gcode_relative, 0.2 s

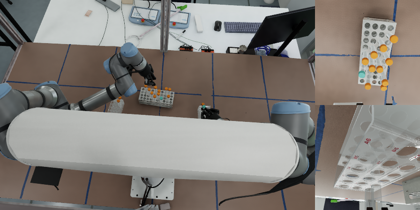R 423 -301 119, 75 39 -53, -46 89 0, 15. L 511 40 292, 0 -39 -92, 100 0 0, 36. Camera -151 -27 1394, 42 3 -91, 7 -100 0

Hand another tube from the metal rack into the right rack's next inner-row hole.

T1 G91 G1 X-0.1 Y0.6 Z-3.0 A0.0 B0.0 C0.0 S0.0
T2 G91 G1 X-0.5 Y0.7 Z-3.2 A-3.8 B-0.2 C4.2 S36.0
